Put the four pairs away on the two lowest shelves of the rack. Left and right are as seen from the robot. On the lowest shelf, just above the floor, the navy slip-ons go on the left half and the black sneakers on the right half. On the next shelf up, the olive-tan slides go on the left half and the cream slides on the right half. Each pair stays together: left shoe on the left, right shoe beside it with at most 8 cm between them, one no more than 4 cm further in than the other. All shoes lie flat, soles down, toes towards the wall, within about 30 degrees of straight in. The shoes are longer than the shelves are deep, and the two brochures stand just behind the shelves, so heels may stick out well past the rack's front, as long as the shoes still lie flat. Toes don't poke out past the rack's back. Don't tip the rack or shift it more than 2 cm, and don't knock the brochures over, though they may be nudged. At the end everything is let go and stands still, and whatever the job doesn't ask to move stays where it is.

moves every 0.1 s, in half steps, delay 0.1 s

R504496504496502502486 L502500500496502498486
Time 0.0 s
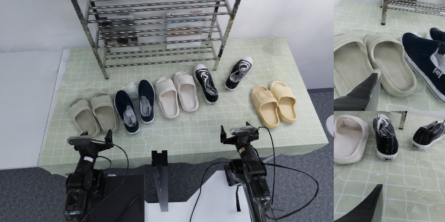C562 R575697337498539592598484510100 L429691328502533594599489502101

R505490508492506503486 L506500500490502497486
R511478523483512509493 L512498505478504493493
R516464537479518513500 L518496507469506490500
R518458559475524516500 L527496514461508487500
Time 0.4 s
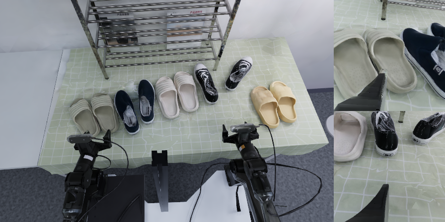C562 R576697339499547588599487507087 L429691328503540592599488502087

R519458573473526516500 L533498516455506485500
R518466591473530516500 L537502522453506485500
R514478567483522511500 L531502514468500492500
R513482575483524511500 L537504516468496494500
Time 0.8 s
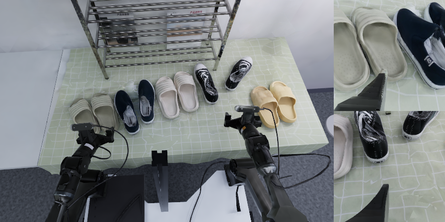C562 R579690351508563578600498492087 L435691331511562578598480502087

R514490595479526509500 L545508519466488500500
R516494621475534512500 L554508527460482501500
R517506637475540512500 L566510532466474506500
R517514643477542511500 L572512529471472508500
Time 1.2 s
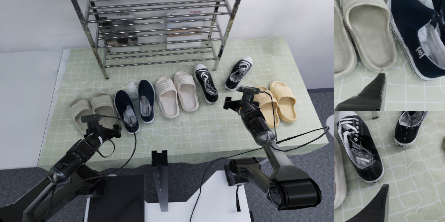C562 R581689366514571569597503477087 L442693333509575565598481508087

R517528645482544507500 L571522521479470511500
R519536643484544505500 L573528515483468515500
R521548636488542501500 L565532512489470515500
R522556628490540499500 L558534510493472516500
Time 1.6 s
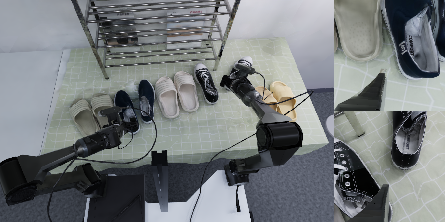C562 R583694390525580555589504454087 L455697337495584555596489525087

R522552596494530498500 L536530508497480512500
R520544565496520496500 L521526509499486510500
R516526533498510496500 L510516507502492506500
R511512515498504496500 L504506504502496504500
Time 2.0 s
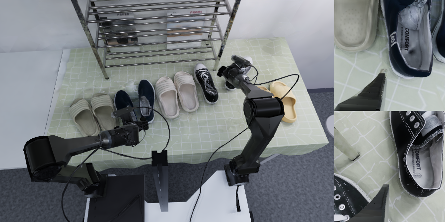C562 R585702406532582548581503441087 L462702338485585551594495535087

R508504506
R508502504
R508502503
R508504503
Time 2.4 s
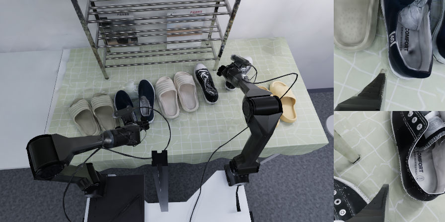C562 R585703407533581548580502441087 L462703338484584551593495536087

R508502501
R506502500
R504500500
hold
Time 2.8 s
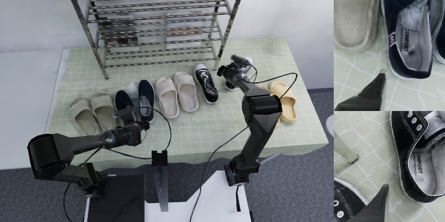C562 R585703407534581547581501441087 L462703339483584552593496536087

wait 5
R509518509 L491518511498500502500
R519536515 L485536523
R534564534498500502500 L475568547498498502500
R541582551 L466592562496498504500
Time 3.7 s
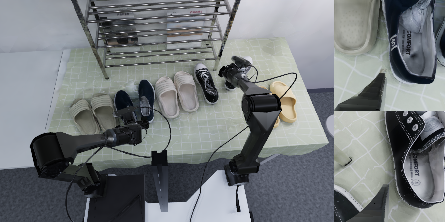C562 R589707408536582545580499439087 L461706341482584551593498537087

R533572550 L470584556
R521554541 L479564543494502500500
R506524526 L489534521
R499504518 L496516508
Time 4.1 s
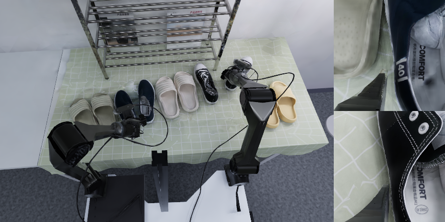C562 R595719414536583544579498439087 L456718350479585549593501537087

R493496512504498502460 L498506502498500498460
R494498508504498502460 L498504500498500498460
R496500504502500502460 L498504498498500498460
R498502500500500502460 L498504500498500498460
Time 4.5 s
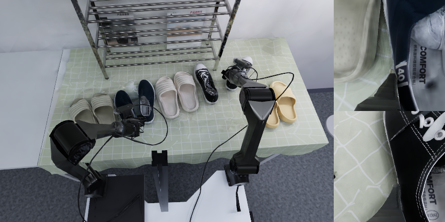C562 R595719416534582546580500440065 L456719350480585549593501537067

R500502500500500500460 L498504500500500498460
R500502500500500500460 L498504498500500498460
R494494494 L494496500498506498490
R489484487 L492488499496514500490
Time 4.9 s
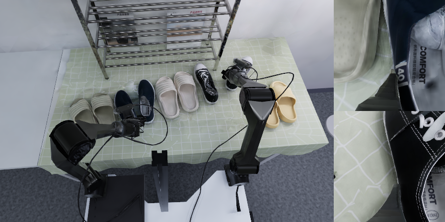C562 R595719416534582546580500440065 L456719350481585549593500537067

R476464470498498500490 L485470517498524502490
R461442455498496498490 L484450535500532502490
R449422449498494498490 L484432563504530502490
R445406452502490496490 L486416587510524503490
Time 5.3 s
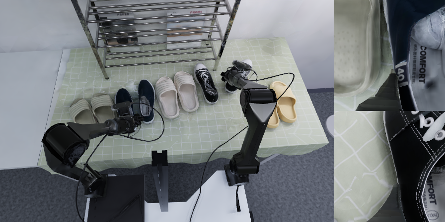C562 R592718410535584542579497439065 L453717353485587547597502526067

R454412471506488498490 L493424582512516501490
R465426482506490498490 L498438566510512499490
R478450493506492498490 L502458538508506499490
R488464497506496498490 L507470520506504498490
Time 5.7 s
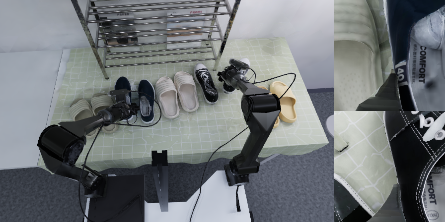C562 R586709404534584542582496442065 L450709364488586550598504518066

R492468501506496498490 L509476513506502498490
R494468506508496499490 L509478511506502496490
R494466508508496499490 L509478511506502496490
R492466507508496499490 L509478511506502496490
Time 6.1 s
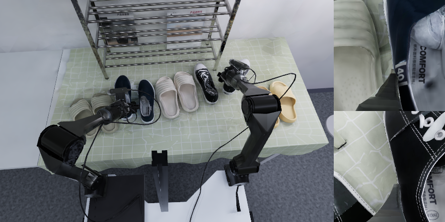C562 R586708403534584541581495442065 L450708365488586550598504517066

R494472508508496499490 L507480508506502498490
R496480508504496498490 L506484506
R498490506 L504490504
R500494504 L500494502
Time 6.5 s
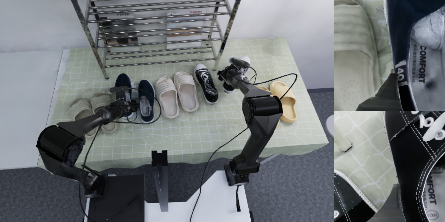C562 R585705403534583544582497443065 L451706366489585552599503517066

R500496504
R500496504
hold
hold
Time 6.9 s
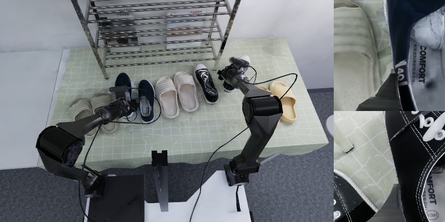C562 R585705404534583544582497444065 L450706366489584552599503517066

hold
hold
R487490489 L499496508
R471476478500498502490 L499490518
R437456454498492502490 L497476542
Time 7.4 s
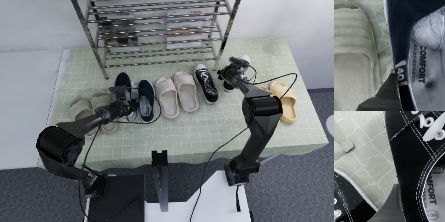C562 R584703404534583545583496444065 L451705367489584553599503516066

R410444434496488504490 L494470560502502500490
R385452423492484505490 L487468579
R371464420490482507490 L484466591500504500490
R359480447490476507490 L482472601498506500490
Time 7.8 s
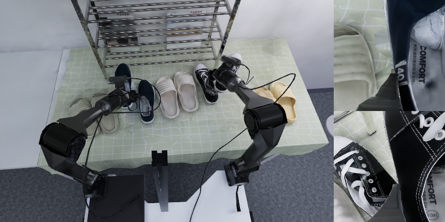C562 R568693395529583547587497451065 L450698377489583555599503515066

R353488473490470507490 L481480605496508500490
R366490534496464506490 L479490607496510500490
R379498580500460502490 L477496609496512498490
R396510616502458498490 L475500611498514498490
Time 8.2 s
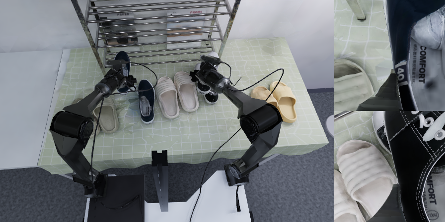C562 R544688393517586549595500468065 L446694395491584554599504511066

R406516630502458498490 L473500613498514498490
R411522639504456498490 L469498612500514496490
R417524643506454500490 L467498610502514496490
R429538636510454501490 L472510588502512494490
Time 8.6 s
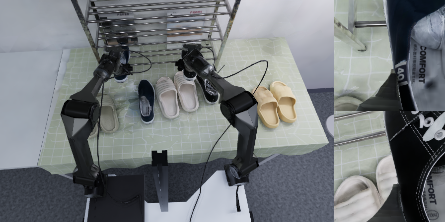C562 R527690415505585553600499492065 L441695413495585552600504504066

R438550626514456503490 L480522567502510494490
R463558582510472503490 L492530538502506494490
R479556547508486504490 L499532522502502494490
R491530521506496506490 L503518514504500494490
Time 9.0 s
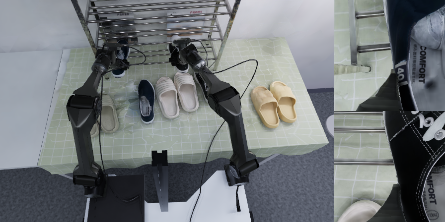C562 R519701432495584555599497514065 L437700422498587550600504498066

R493508516507498508490 L503504514508500495490
R495508512504500506518 L503502512506500494518
R497506512504500506518 L503502512506500494518
R497506510504502506515 L503502510504500496514
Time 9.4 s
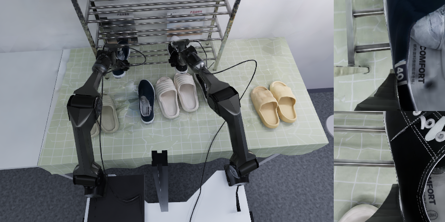C562 R518701433493582557599498515074 L437700423498586552600503498075

R500514504 L501504508
R504520500 L500508502
R504522496494502502500 L498510498
R502518496 L498512498
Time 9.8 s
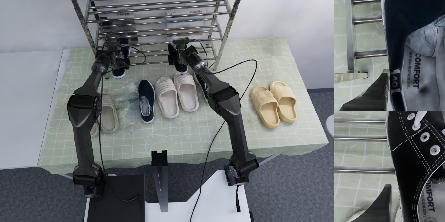C562 R518699434491580559599500515082 L438699424500584554600502498082

R500516496 L500510498
R500512498 L500510498
R500510498 L500510498
R500510498 L500508498
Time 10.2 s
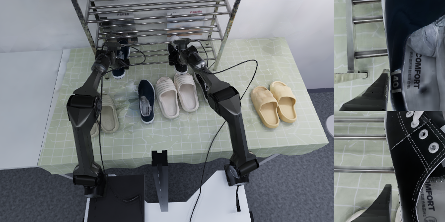C562 R518700434491581558599501514082 L437699424500584554600501498082

R500506498 L500506498
R500504498 L500504498
hold
hold
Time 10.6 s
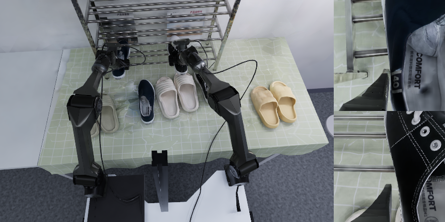C562 R518701434491581558599501514082 L437700424500585553600501498082

hold
R501496488500500498508 L501496480
R504490476500500498508 L500488462
R510474444500498500500 L511470423500498500500
R515448423504496502500 L525448397
R536448408506490506500 L552450381506494500500
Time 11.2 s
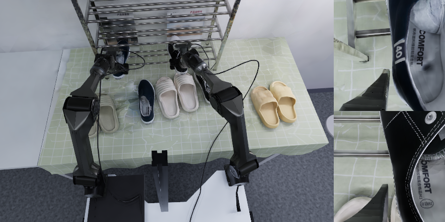C562 R521703427493584554599500514089 L437700415499587550600501499082

R558454407505484510500 L578462379504492502500
R578468411507482512500 L594480378504490502500
R591478418507482512500 L594488378504488502500
R595486420511486511500 L590494375506488500500
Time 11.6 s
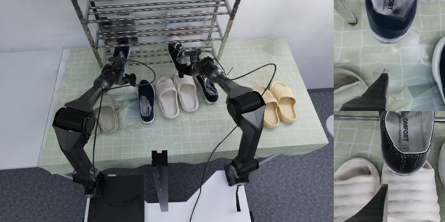C562 R531698410485584552598505521089 L449696393496587550600503503082

R595492420514488507500 L588496375508488499500
R593498422516494503500 L582504373510490497500
R593502422518496501500 L578508371512490497500
R587508429518500497500 L572516374512492495500
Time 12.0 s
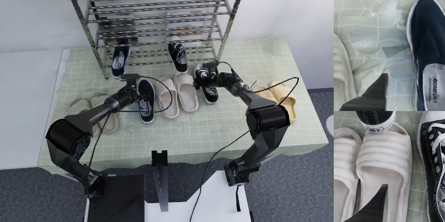C562 R548699394478581554596509526089 L465697372494585553600502508082

R582514437516504493500 L566524380514492493500
R561516462512504493500 L545530417512492495500
R543518483510504493500 L529532452512494497500
R522508497508502495500 L513518481508496499500
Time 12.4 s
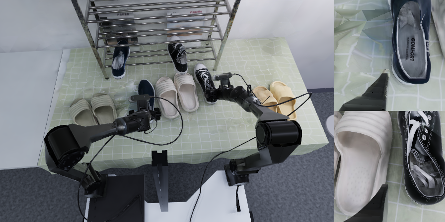C562 R560703384480579558597506525089 L477702354496582557599497511082

R512498503506502494500 L502510494
R506492504
R504492504
R502492504
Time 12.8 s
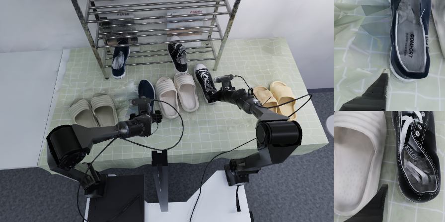C562 R562705384482578560597504524089 L478703352496581559599496513082

R500492504
R500492502
R500492502
R500496502
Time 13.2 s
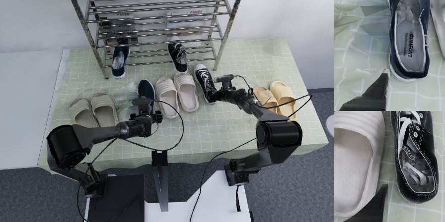C562 R562704384483577561597503524089 L478703352496580560599497512082

hold
hold
hold
R497516514498502500500 L493518514
R494534528494502498500 L490536527498498504500
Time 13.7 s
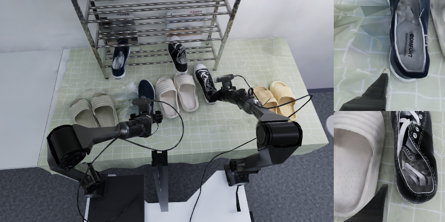C562 R562704384483577561597503524089 L478704352495580560599497511082

R489562553490504495500 L489566551
R484586569486504493500 L485584571496498502500
R486578561490504495500 L494574566
R491562548492504497500 L499552552
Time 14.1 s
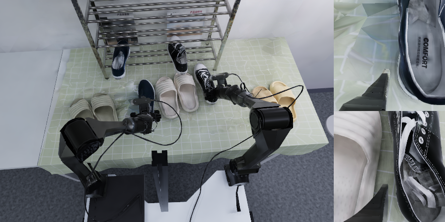C562 R560713392486581558597501522089 L475715359491581557599502513082

R496534526 L504522534
R499518512 L505504520
R500510504498500500460 L507496512500500494460
R500508502498500500460 L507494510500498494460
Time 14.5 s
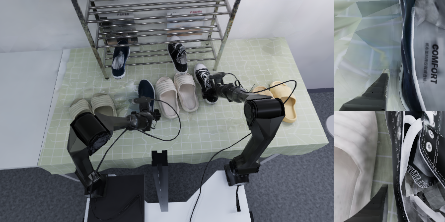C562 R559718397487582556598501521074 L475721363492582557599501512068

R500510502498500498460 L503494508500498496460
R500510502498500500460 L503494508500498496460
R502508502498500500460 L501496508500498496460
R502508502498500500460 L502496506500500498460
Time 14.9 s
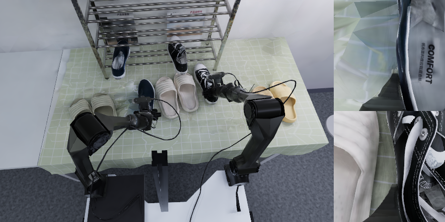C562 R559718397487582556598500521069 L475721364492582557599501512063

R505496488 L499482514502498498490
R510484475496498502490 L495468522504496500490
R514446463498496504490 L491436546508494503490
R517408451500494506490 L492406564512494505490
